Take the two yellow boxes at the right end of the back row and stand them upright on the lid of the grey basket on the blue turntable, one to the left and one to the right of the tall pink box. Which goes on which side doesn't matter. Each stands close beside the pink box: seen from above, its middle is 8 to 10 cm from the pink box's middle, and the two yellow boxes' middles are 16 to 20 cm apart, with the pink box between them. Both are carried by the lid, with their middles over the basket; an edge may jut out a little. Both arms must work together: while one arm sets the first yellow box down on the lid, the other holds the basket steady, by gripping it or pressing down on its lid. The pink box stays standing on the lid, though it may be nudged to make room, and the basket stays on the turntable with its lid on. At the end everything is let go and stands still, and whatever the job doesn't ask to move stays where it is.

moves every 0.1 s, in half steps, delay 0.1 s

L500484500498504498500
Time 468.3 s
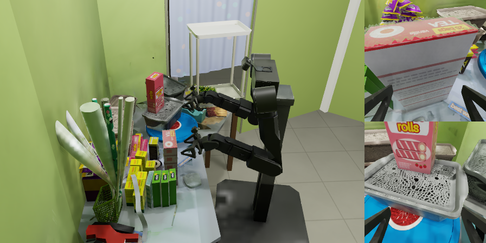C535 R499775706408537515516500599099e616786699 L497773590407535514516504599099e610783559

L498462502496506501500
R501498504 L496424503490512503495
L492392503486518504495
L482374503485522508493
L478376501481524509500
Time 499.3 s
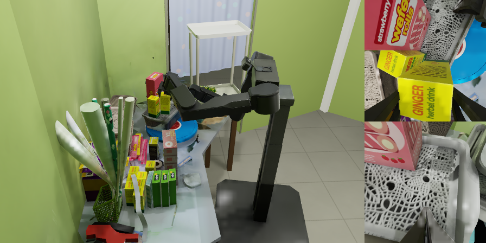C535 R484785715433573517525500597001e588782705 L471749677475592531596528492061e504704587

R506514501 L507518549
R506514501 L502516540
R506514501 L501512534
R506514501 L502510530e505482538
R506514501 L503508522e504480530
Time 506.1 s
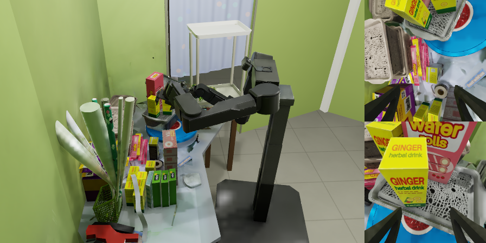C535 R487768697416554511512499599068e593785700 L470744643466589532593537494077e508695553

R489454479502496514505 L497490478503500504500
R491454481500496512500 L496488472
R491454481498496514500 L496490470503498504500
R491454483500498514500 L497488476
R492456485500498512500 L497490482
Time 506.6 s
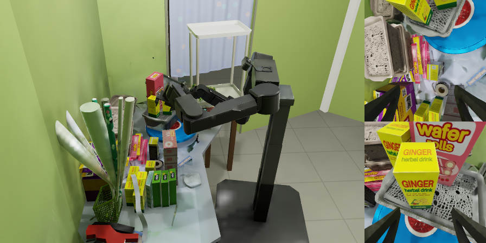C535 R487767694415552510511499599072e593785699 L470744640465588533592539494077e509695550

R492458487500498512500 L498492488
R493458491500498512500 L499492490
R493458491499498510500 L499492490
R493458491499498510500 L499492490
R493458491500498512500 L497494492
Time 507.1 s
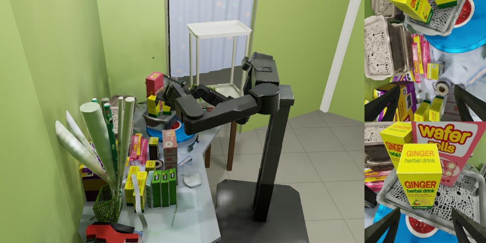C535 R487766694415551510510499599072e592784699 L470743638465588533592539494077e510695549

R495468493499500508500 L500496498
R495478493
R495486495
R498494498
hold
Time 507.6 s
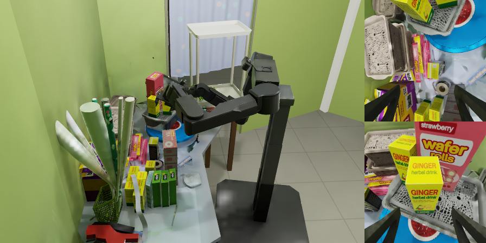C535 R486762692413548509510500599072e591784699 L470743638465587534592539495077e510695548

hold
R492502499
R486504498
R471508498
R464516499
R462520500
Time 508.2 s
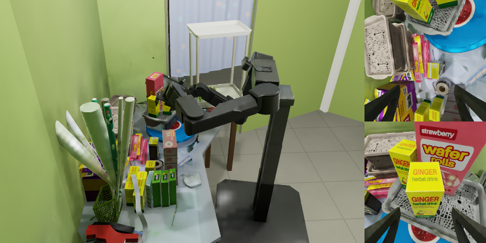C535 R483761692412546509510500599072e589784698 L470743638465587534592539495077e510695548

R465520499
R474518500
R482514499e488494514
R490510497500500498490e494496513
R496508501502498498490
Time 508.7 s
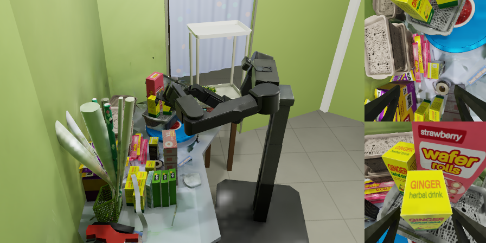C535 R477763692412547510511500599070e584783699 L470743638465587534592539495077e510695548

R499510506500500498495
R499510506
R499510508
R499510508
R501508508502500498472
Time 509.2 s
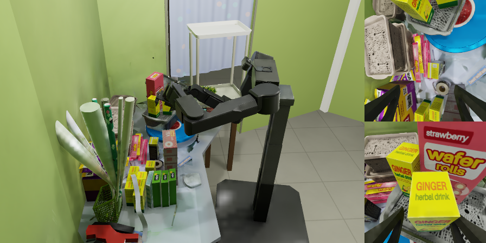C535 R476763691412547509510500599062e584782699 L470743638465587534592539495077e510695548

R501506506502500498472
R500504502500500500484
R500502502500500500491
R500504500500500498491
R500502500500500498491
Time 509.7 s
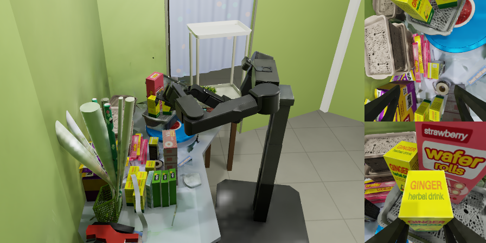C535 R476763692412547509510500599043e584782699 L470743638465587534592539495077e510695548

R500498502
R503494504
R506488513500508500490
R512484525500514502490
R520484542500522502490
R528484551500528502490
